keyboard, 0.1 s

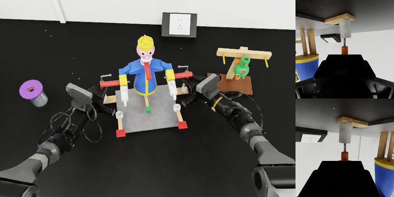R 144 734 491, -60 17 78, -78 7 -62, 13. L -144 730 449, 41 14 90, -90 -6 42, 13. Camera 824, 1 87 49, 100 -1 0

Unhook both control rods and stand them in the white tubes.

R> d3 f1 x13 L> a2 f1 w1 x13
